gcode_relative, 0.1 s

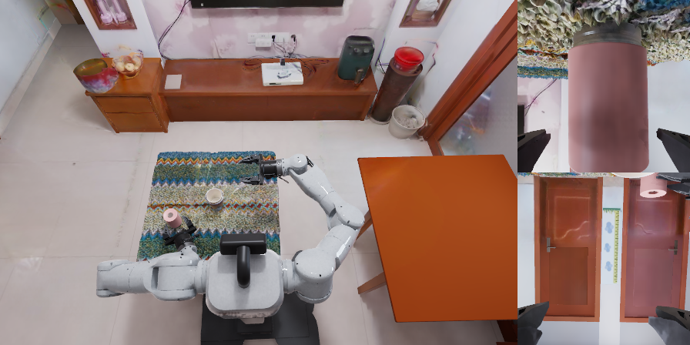R 482 34 294, 0 99 -12, -100 0 0, 77. L 327 360 84, 84 49 -23, -50 87 1, 78. Camera -163 -47 1362, 51 0 -86, -1 -100 -1

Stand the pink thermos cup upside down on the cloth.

T1 G91 G1 X0.0 Y0.0 Z0.0 A0.0 B0.0 C0.0 S78.8
T2 G91 G1 X-4.7 Y-6.5 Z16.1 A0.4 B-0.2 C-0.2 S78.7
